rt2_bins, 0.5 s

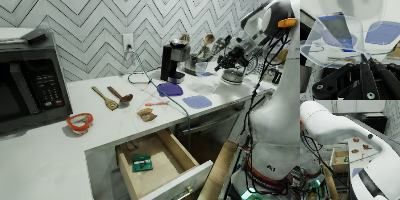R 357 -422 164, 44 61 -66, -87 48 -14, 5. Camera 137 527 468, 52 -67 -54, -77 -64 5

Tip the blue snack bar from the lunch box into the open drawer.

0 128 128 131 127 128 127 254
